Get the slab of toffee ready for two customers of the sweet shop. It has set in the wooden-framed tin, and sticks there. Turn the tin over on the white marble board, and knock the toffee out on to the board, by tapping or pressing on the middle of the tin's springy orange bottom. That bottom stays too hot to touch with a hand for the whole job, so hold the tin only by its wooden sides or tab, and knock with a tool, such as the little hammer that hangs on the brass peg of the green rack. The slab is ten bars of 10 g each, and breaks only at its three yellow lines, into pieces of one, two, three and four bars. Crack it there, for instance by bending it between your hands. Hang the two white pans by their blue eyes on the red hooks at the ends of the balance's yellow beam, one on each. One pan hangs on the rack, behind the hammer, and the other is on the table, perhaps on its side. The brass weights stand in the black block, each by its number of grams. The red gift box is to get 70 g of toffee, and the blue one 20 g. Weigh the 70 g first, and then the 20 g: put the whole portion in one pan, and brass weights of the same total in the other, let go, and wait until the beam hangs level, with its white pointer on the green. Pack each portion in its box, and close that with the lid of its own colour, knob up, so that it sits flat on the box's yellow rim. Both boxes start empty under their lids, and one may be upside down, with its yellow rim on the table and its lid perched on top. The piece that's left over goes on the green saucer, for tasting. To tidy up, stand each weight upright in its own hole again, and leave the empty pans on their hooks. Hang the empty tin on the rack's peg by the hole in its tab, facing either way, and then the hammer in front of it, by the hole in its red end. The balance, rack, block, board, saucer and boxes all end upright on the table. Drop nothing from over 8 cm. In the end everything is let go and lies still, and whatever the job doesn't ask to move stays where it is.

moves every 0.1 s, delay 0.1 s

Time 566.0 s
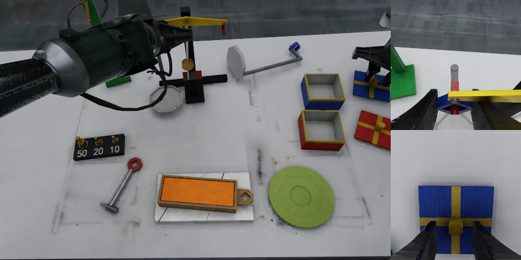C558 R601638362504599516593502464033 L473596361496560580600498506031

R460476507500517515500 L500511492
R455481509499517515500 L500508493
R454483511499516515500 L499505494
R466488508499512511500 L499503495
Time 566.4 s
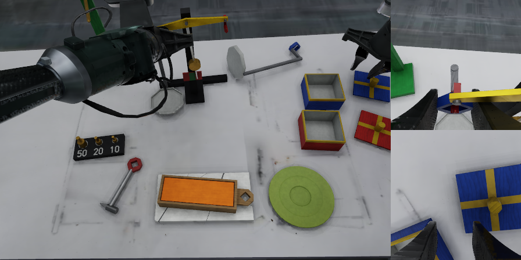C558 R589632365493598516584515448033 L473598361496559581600498506031

R466493508498511511495 L500503495500500502517
R463495509498512512495 L500503495500500502517
R469495508499510510500 L500503495500501502512
R465495508499511511500 L499503496
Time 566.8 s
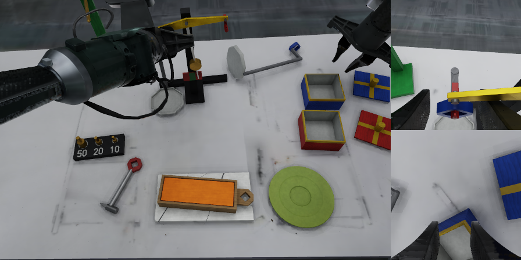C558 R578630368483597517574524437029 L474598360496559581600498506046

R462495510498512512500 L498502497
R468496509498511511500 L499501499
R465498509498511512500 L500500492
R462499510498512513500 L501501486
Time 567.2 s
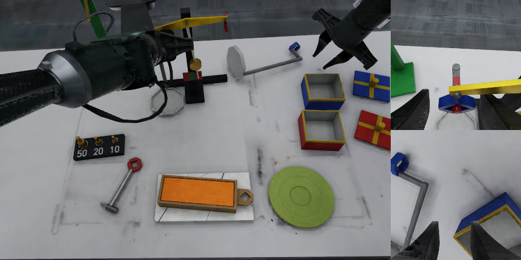C558 R567629371475595519562531428029 L473598359496559581600500505047

R470499509498510510500 L501501487
R467502510498512511500 L500501486
R465505513498514513500 L498501483499498500500
R465508514498515514500 L502504478496504504535
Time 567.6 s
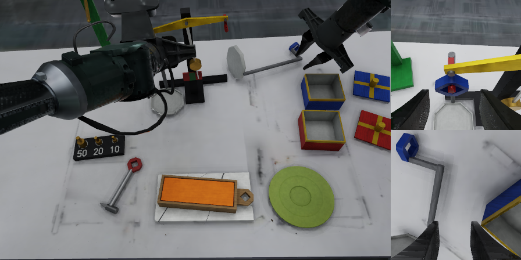C558 R557631373466592519548534420029 L475599355498559581600499504047

R467510514498515514500 L506507476493510508535
R479505510499510509500 L510511474491515512521
R489501506500505505500 L513514473489517513500
R496498503 L515515472489518513500
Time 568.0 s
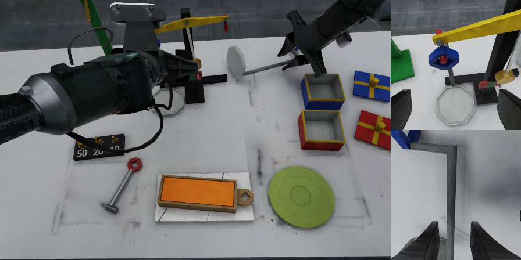C558 R547635377458588522532537413029 L477600347501564577599507493081

R498497502 L515516471489518512500
R499497502 L515517471489519512500
R499497502 L515517471489519512500
R499497502 L515517470489519512500
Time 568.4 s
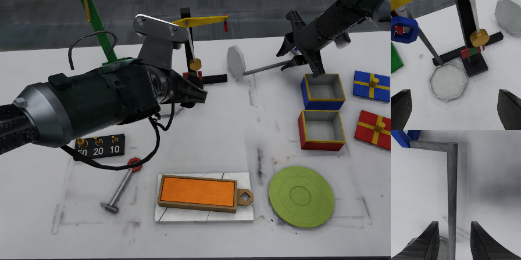C558 R547635377458588522531537412029 L482604338507572569594519471081

R500498501 L514517470488518512500
L514517470488518512500
L513517470488519512500
L514516471489519512500
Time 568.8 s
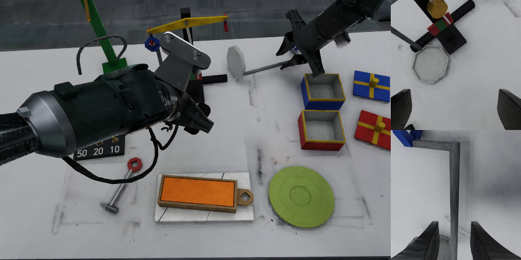C558 R547634377457588523530538412029 L486609329510581557582526449081

L515516473489519511500
L516516473489519511500
L516517474488519511500
L515517474488519510500
